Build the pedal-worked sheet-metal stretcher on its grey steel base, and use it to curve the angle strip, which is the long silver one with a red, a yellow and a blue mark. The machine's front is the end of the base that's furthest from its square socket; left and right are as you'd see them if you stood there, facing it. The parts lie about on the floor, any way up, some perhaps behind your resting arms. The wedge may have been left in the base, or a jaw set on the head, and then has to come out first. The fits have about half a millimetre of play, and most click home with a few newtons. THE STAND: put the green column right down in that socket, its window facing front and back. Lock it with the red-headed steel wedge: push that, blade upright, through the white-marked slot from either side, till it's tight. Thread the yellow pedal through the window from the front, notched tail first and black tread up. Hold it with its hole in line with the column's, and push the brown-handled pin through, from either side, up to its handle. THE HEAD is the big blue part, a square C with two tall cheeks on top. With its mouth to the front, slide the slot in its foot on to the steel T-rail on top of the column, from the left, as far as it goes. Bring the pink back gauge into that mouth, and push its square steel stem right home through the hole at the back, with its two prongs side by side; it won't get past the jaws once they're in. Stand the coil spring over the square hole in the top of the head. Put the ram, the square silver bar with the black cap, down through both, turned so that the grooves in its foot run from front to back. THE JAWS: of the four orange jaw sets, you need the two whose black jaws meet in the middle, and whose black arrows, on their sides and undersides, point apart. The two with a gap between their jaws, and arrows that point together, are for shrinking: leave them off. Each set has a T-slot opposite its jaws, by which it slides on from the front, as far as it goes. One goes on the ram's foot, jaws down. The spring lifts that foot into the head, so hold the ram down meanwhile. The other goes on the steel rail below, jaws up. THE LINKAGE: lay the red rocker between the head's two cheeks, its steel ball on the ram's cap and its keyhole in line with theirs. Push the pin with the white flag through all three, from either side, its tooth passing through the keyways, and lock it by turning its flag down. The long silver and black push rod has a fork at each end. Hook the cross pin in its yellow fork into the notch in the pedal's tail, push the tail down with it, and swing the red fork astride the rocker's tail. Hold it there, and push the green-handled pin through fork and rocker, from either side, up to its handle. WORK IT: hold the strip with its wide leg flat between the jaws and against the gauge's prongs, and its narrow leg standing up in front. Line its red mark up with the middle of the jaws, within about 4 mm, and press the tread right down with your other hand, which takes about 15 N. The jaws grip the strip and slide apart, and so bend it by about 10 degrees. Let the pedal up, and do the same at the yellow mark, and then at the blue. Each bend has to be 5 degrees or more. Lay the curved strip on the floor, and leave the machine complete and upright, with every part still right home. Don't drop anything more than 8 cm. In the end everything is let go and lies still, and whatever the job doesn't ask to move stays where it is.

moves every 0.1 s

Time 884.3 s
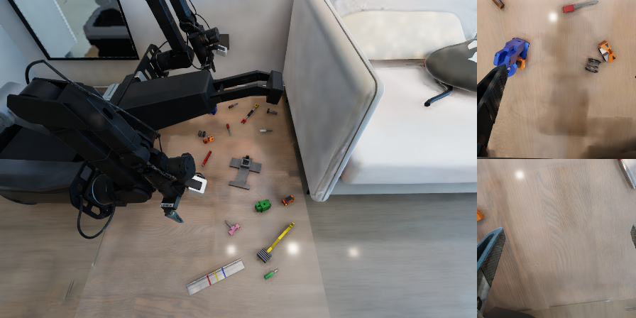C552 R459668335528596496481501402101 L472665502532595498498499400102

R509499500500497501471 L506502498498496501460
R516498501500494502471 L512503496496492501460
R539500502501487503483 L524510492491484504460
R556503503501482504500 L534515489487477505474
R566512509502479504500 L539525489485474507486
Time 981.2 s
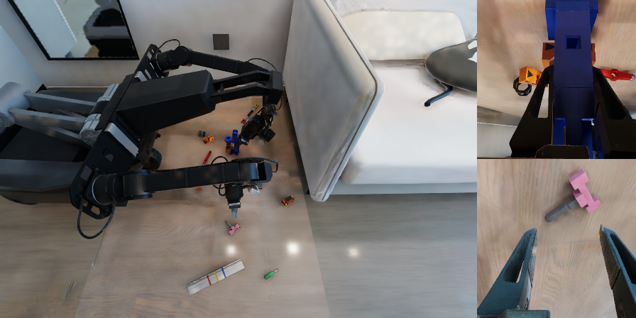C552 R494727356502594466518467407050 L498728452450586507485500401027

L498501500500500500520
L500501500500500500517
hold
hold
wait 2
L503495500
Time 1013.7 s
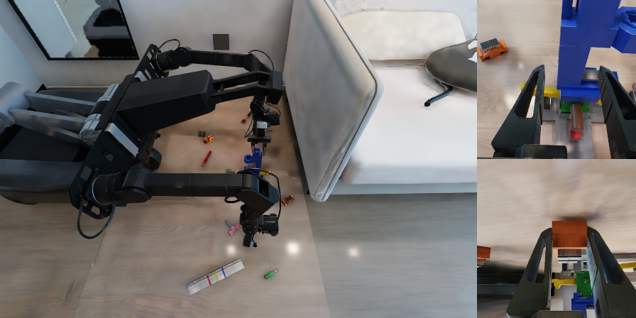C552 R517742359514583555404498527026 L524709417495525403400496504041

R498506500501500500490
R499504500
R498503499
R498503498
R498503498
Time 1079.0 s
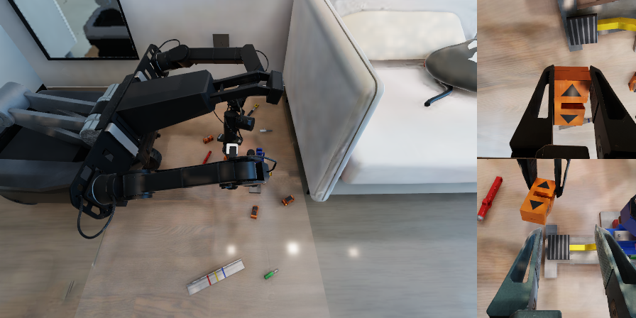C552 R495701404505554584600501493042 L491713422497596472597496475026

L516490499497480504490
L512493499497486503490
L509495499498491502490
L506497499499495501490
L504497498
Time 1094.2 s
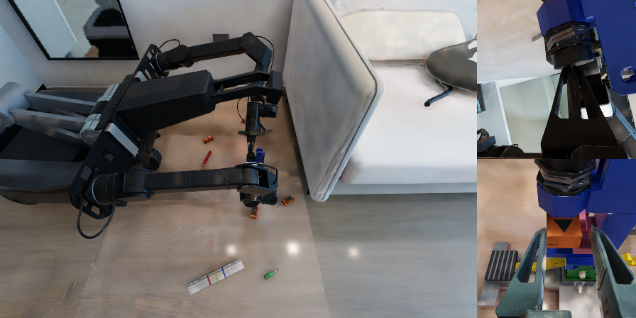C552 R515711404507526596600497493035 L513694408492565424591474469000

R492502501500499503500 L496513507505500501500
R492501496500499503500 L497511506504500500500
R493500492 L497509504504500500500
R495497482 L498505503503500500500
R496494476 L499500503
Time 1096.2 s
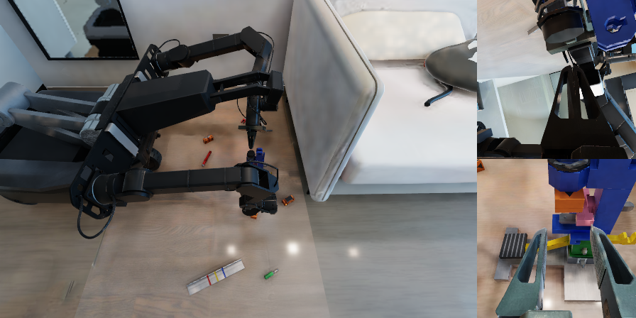C552 R513709395506526596600499494034 L513686408494565424591473470000

hold
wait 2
R504506500496502502520
R509512500492504505520
R521523497484510509512
R532532494478514511500
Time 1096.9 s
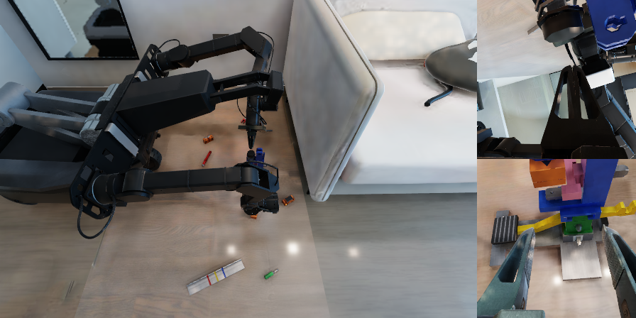C552 R518717392511544589598508484054 L513686408494565424591473470000

R538531491477519510500
R540529488477522511500
R540523484479525509500
R540519481480526508500
R537514479483528506500
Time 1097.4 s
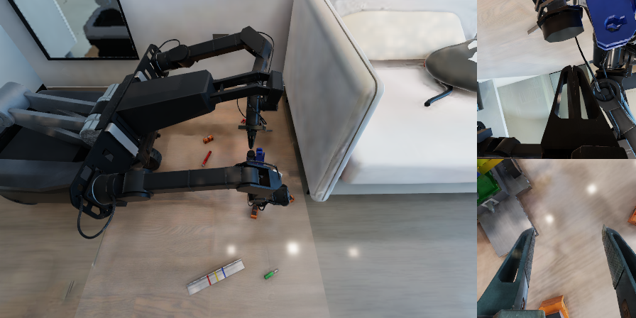C552 R536730382531577555579511440054 L513686408494565424591473470000

R537509478484528504500
R529505480488524502500
R525501484491521501500
R515500489494515500500
R510499495497509499500
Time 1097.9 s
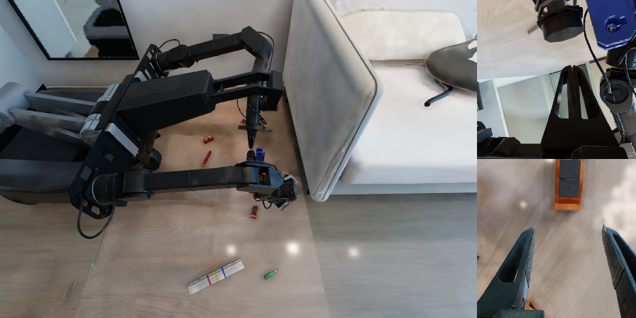C552 R548732372543586527553500415054 L513686408494565424591473470000

R504500499499504500500
R502500501
R502499502
hold
hold
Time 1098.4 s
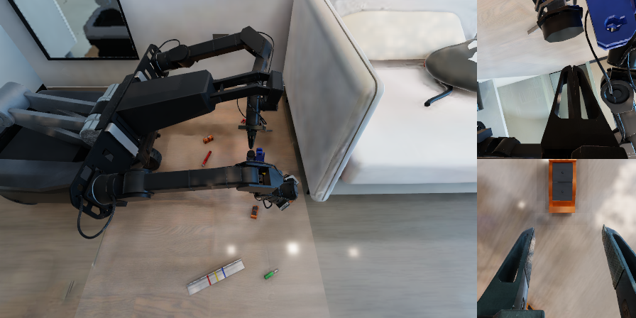C552 R549732372543586525551500414054 L513686408494565424591473470000

hold
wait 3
R502505502
R503509503
R505518506
R507524509
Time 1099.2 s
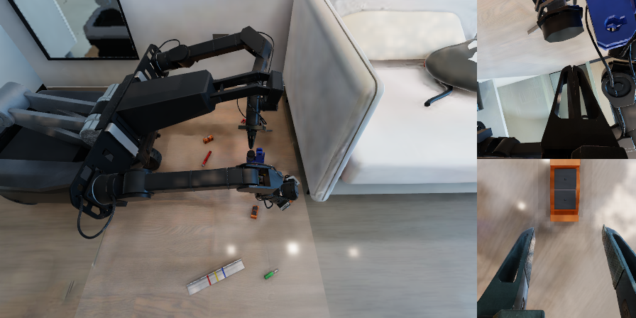C552 R551736374543586525550500414054 L513686408494565424591473470000

R508523508
R508518506
R508511503
R507507501
R503504500501500500460
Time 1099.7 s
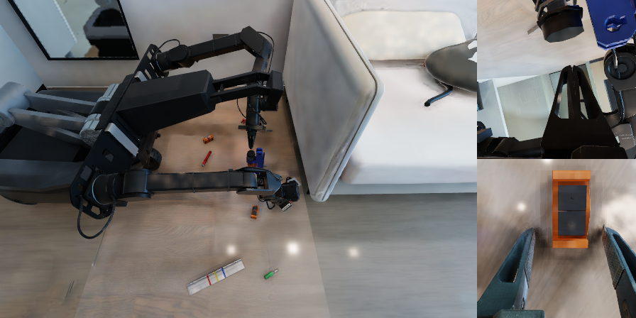C552 R553743377543586525550500414047 L513686408494565424591473470000

R501502500501500500460
R501500499500500500460
R501500499500500500475
R501500499500500500475
R501500499500500500475
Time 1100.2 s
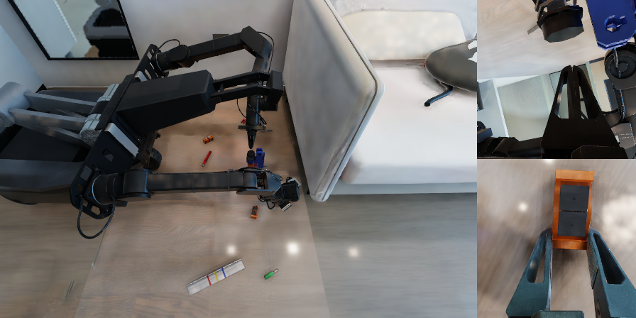C552 R554743377543587526550501414026 L513686408494565424591473470000

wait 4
R500493500 L496501506501499505540
R500487500 L492501512502497509540
R493474501500496501490 L482504525504494519532
R488464502500493501490 L474507536506491527512
R467464505501482504490 L473520538506490530500
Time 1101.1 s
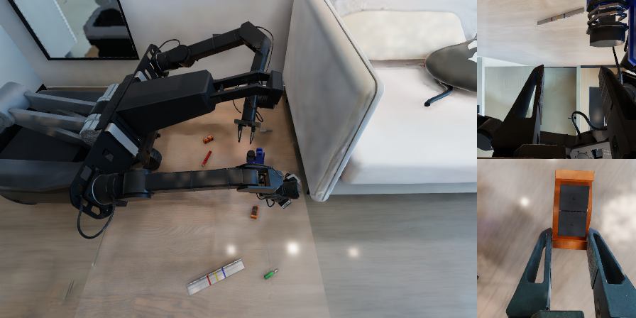C552 R549734377539587529557502418026 L506687417482564425598504480042

R447471507502473507490 L477530533503490530500
R432476506504471510490 L484536528502491526500
R429476505505472510490 L487536525501492522500
R430472502506473508490 L493526518501494515500
R433469500507475507490 L497518513502496509500
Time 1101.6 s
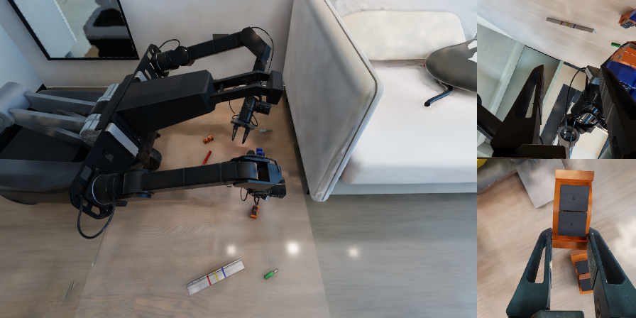C552 R519722380509587548588516455026 L500699428470556423592540493042

R436469502509478506490 L499509506500499504500
R439470506510480506490 L500505503
R454479521513485506490 L499503501
R468487536517489507490 L499502500
R483495554520494507490 L499503500
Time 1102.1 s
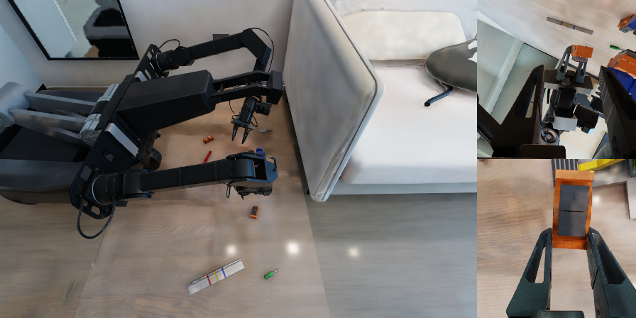C552 R497712390486574566594531485026 L499700429469555422591542494042

R489500563520496508490 L499502500
R493500559517497506490 L500502501
R493498549514497505490
R494497533510498504490
R497497522506499502490
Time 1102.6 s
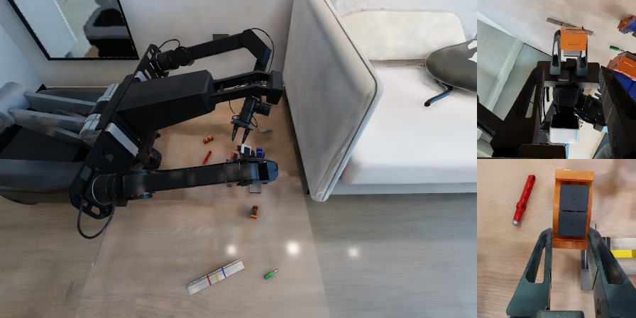C552 R494712412477555580591541498026 L499700430469555422591542494042

R498498510
R499498505
R500499502
R500499502
R499498502
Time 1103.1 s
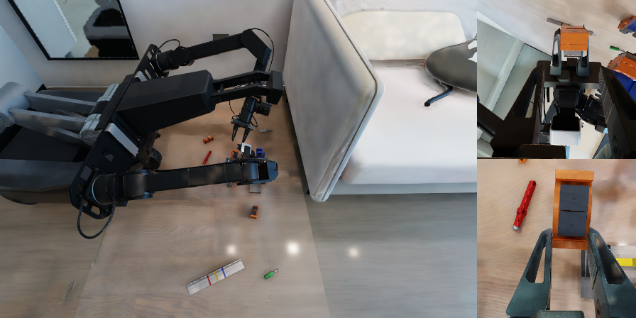C552 R494712414477554581591541498026 L499700430469555422591542494043

R498498502
R499499501
hold
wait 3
L499504497
L497507494
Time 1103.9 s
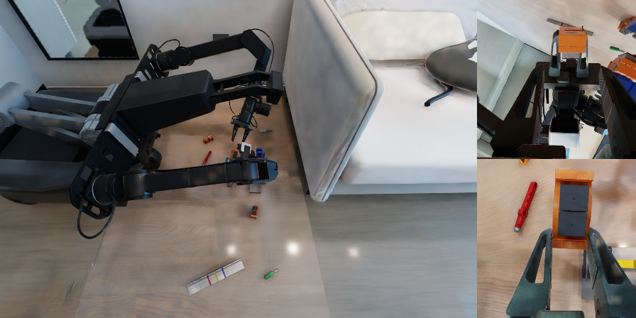C552 R494712414477554581591541499026 L499701429469555422590542494043

L495512489
L494514485
L494513484
L494510484
L497506488
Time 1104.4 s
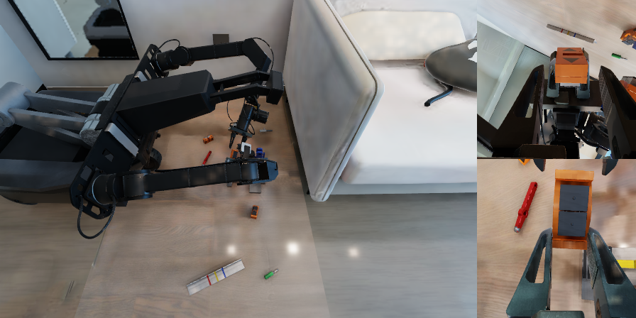C552 R494712414477554581591541499026 L496707424468555423590542493043

L498504490
L499501494500499500460
L500500496500499500460
L500499498500499500473
L501499498500499499476
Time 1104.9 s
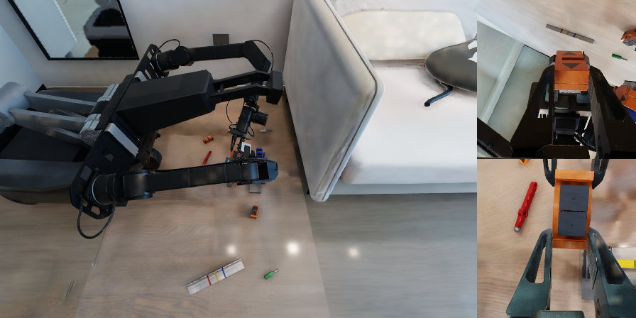C552 R494712414477554581591541499026 L496708422469555422590542494026

L501499498500499499476
L502499498500499499476
L501499499
hold
hold
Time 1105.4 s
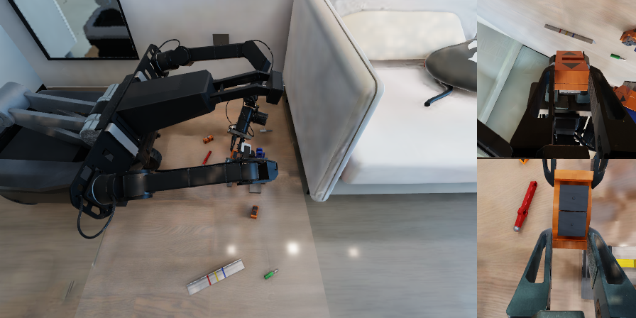C552 R494712414477554581591541499026 L496709422470555422591542494026

hold
hold
R500499501501500500514
R500499501501500500513
R499499501500500500511
hold
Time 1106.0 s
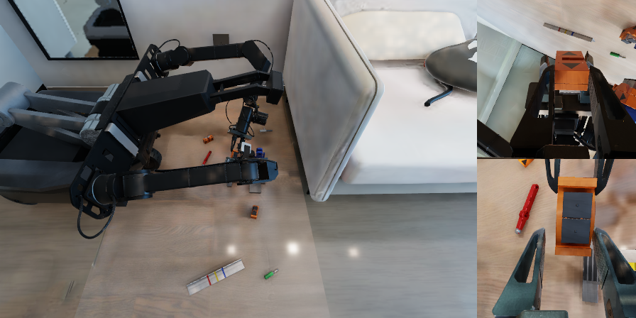C552 R494711415477553582591542499037 L496708421471555422591541495026

hold
hold
R502498495
R503495491
R505489482
R508485475
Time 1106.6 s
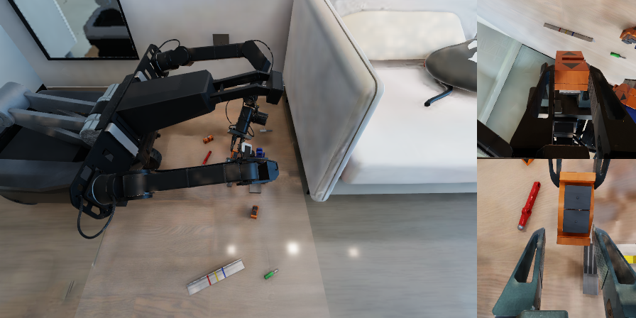C552 R494708411476553581591542499037 L496708421470555422591541495026

R508487478
R506490484
R501495492
R499498496
hold
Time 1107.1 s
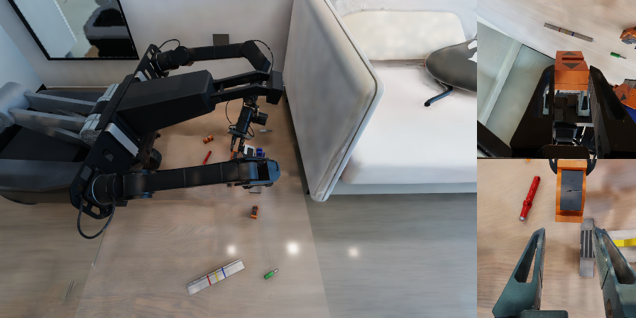C552 R496705406477553581591542499037 L496708421470555422591541495026

hold
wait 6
R502497497500498496513 L504505495497499497490
R504493495499497492513 L506510490493498494490
R508485488496493482507 L510519485485496486490
R511479483495489473500 L511526483479495480490
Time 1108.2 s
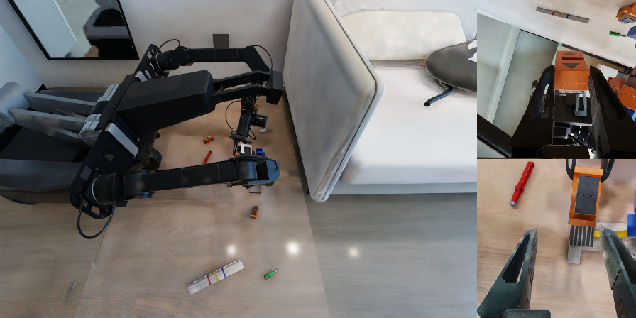C552 R498702402480561577597525506050 L500711416481545413596527493026

R516477484497489470500 L509527489481495479490
R518481486498490470500 L505524494484497480490
R515487490498491474500 L511517497489498485490
R512490492498493479500 L517513498493498490490
R509493495499495486500 L518507499497499495490
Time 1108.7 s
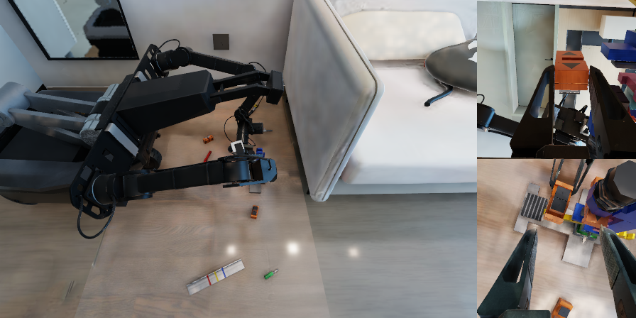C552 R505695395496570572596482523050 L504720413493528404600502493026

R507495497499497491500 L515503500499499497490
R504497499499499496500 L508501500
R502498501 L503500500
hold
hold
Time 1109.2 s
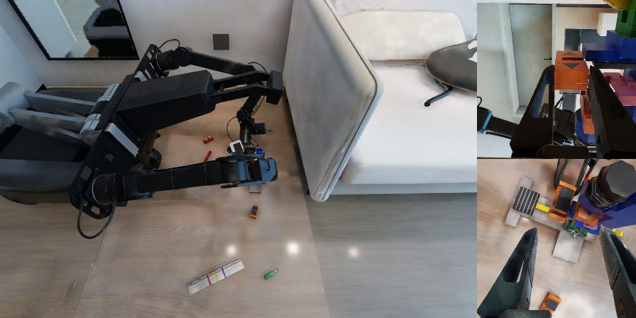C552 R506694395498570571594477525050 L507721413494528404600500494026

hold
L501500501
hold
L501501502
L501501502
L501501502
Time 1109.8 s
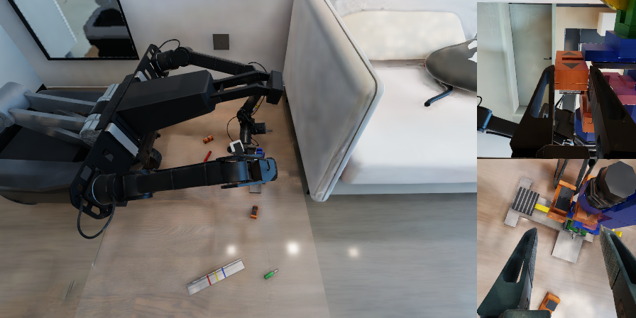C552 R506694395499571571594477525050 L507721414494527404600500494026

hold
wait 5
L501500500
L503500500
L504501500
L505501500
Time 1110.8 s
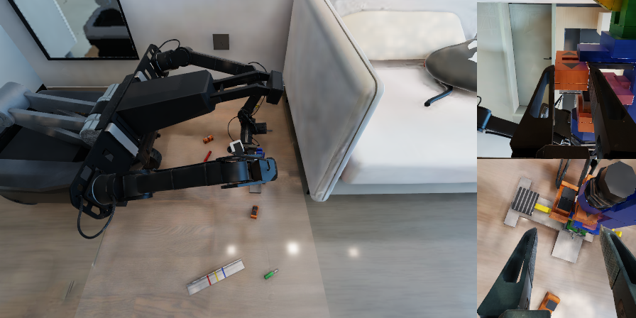C552 R506694395499571571594477525050 L509721414494527404600500494026

L505501500
L505500500
L505500499499500499490
L506500499
L505500500
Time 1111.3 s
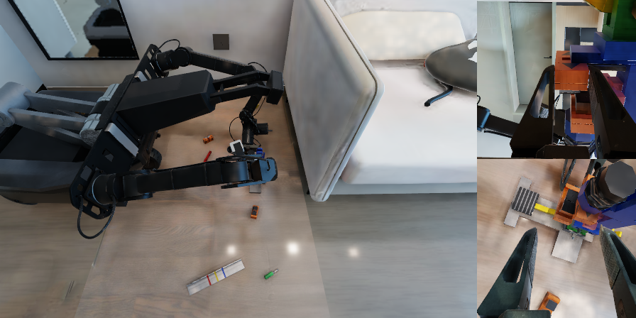C552 R506694395499571571594477525050 L510721414494527404600500494026

L502500500
hold
hold
L503500500
L507500500
L510500500
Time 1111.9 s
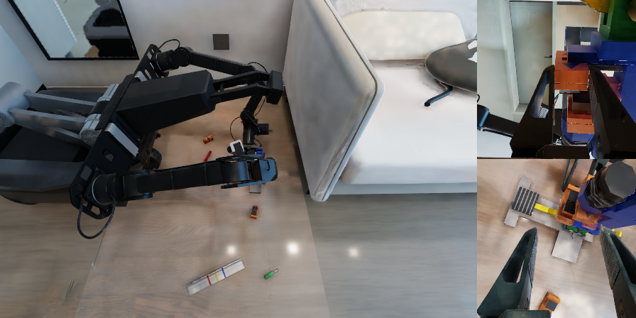C552 R506694395499571571594477525050 L511721414493526404600501493026

L511500500
L511500500501499498490
L508500500
L508499500500499498490
L509499500
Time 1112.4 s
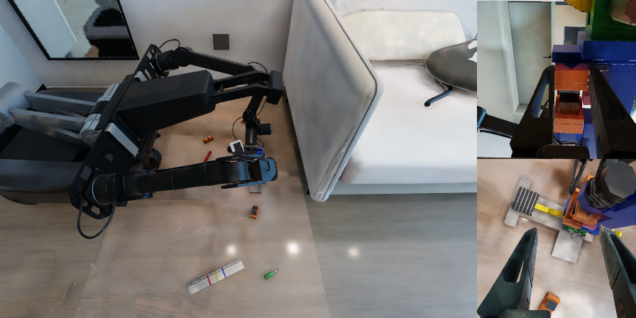C552 R506694395499571571594477525050 L514721413494526404600500494026

L507499501
L506499501
L506499501
L506499501
L506499501
L506499501
L505499501
L505499500
L505499500
L505499500
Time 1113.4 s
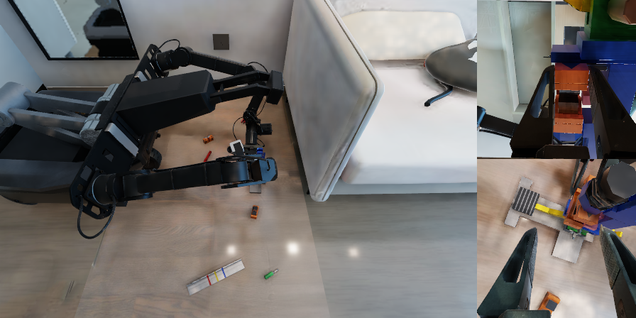C552 R506694395499571571594477525050 L515721413494526404600500494026

L503499500
L502499500
hold
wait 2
L498500500
L496501500500501501490
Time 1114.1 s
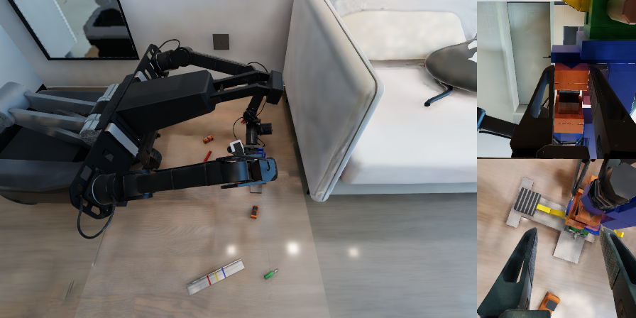C552 R506694395499571571594477525050 L515721413495526404600499494026

L496501500500501502514
L496501499500501502512
L496501499500501501510
L491502499500502503500
L491502499500502503500
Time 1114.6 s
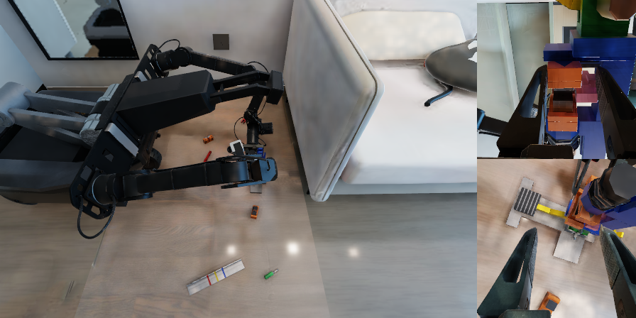C552 R506694395499571571594477525050 L517721414495526404600497494037

L491502499500501503500
L491501503
L492500507
L495497518
L496496525
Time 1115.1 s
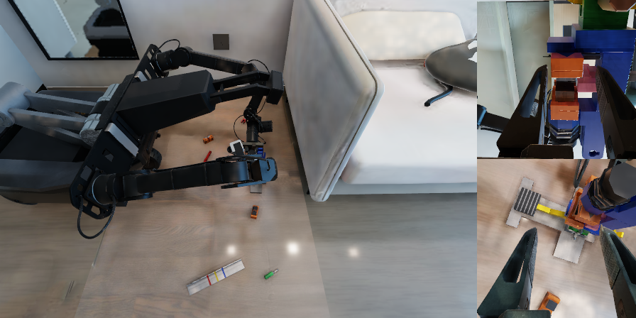C552 R506694395499571571594477525050 L516720418495526404600498495037

L497497523
L495498516
L494500507
L494502503
L494502500
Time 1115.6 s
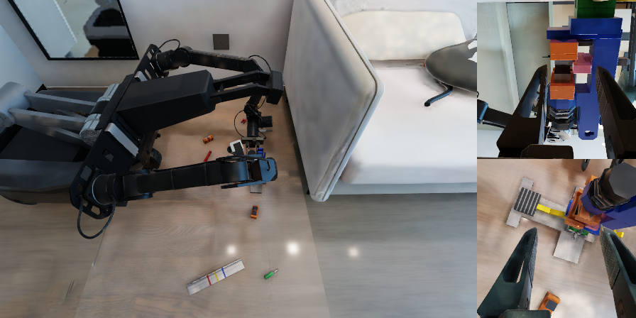C552 R506694395499571571594477525050 L517718423496527404600498495037

L494502501
L494502501
L494502500
L495502500
L496501500
L497501500
hold
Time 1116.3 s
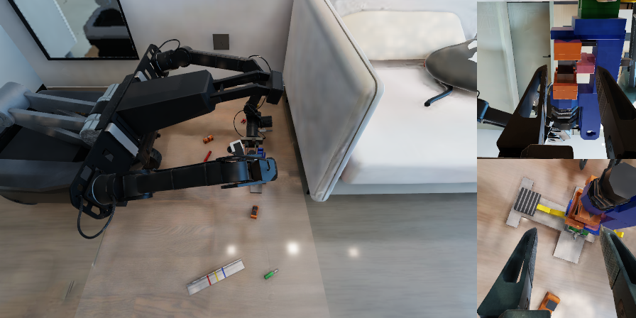C552 R506694395499571571594477525050 L516718423495526404600498494037

hold
hold
R494506503498502502488
R489511506496503503488
R470521515491506508493
R455528521486509512500
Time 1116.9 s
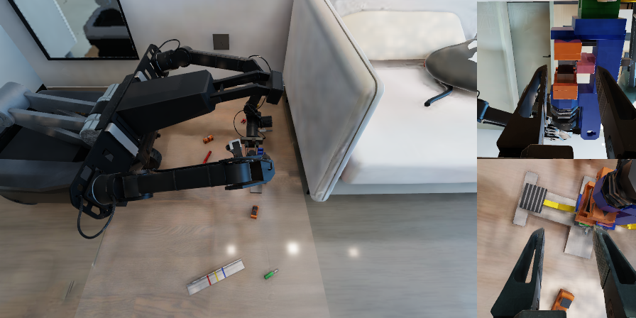C552 R502700397501578563597485517039 L516718423495526404600498494037

R448531530485510513500
R450532535485512511500
R461535542487513509500
R466538547488511508500
R469538550488512506500
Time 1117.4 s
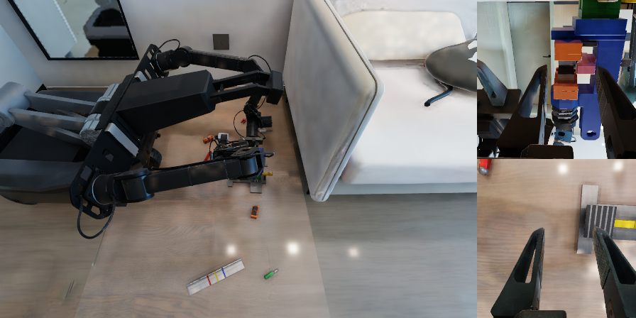C552 R483718415499591540600504494038 L516718423495526404600498494037

R469535551489514504500
R461529548490513503500
R457526545490512502500
R459518536492510501500
R464513529494508500500
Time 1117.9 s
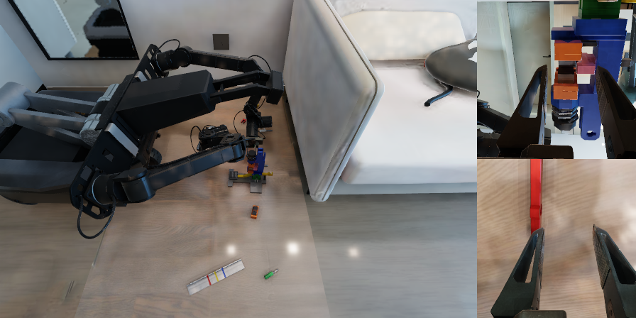C552 R465730434502597523596505472038 L516718423495526404600498494037

R476507518496505500500
R486504512498504500500
R495502505
R499501502
hold
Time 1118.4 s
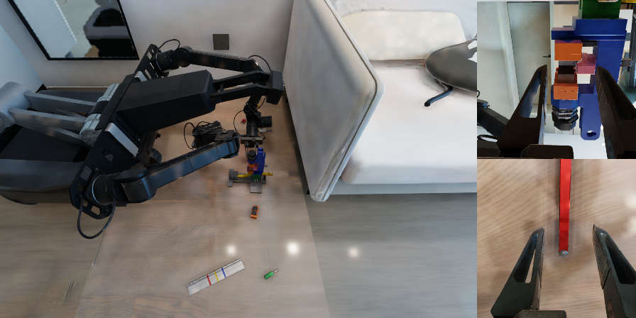C552 R461732438503598520594504467038 L516718423495526404600498494037

hold
R499505502
R499510503
R499519504
R499526504
R499526502
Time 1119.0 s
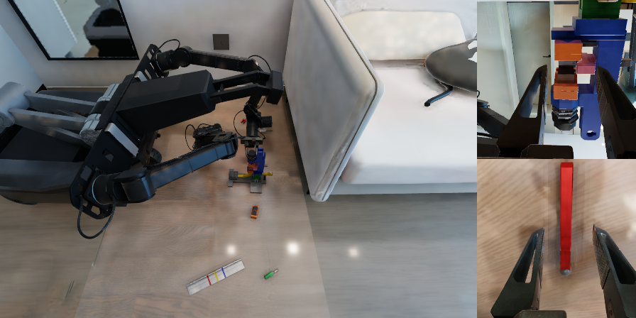C552 R461738440504598521594503466038 L516718423495526404600498494037

R499521502
R499514502
R500511502
R499507500500499500462
R499504499500499500462
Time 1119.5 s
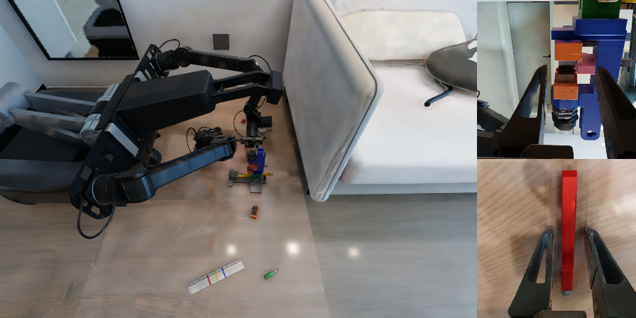C552 R461743441504598521594503466017 L516718423495526404600498494037

R499502499500499500476
R499502499500499500491
R499502499500500500491
R499501499500500500491
hold
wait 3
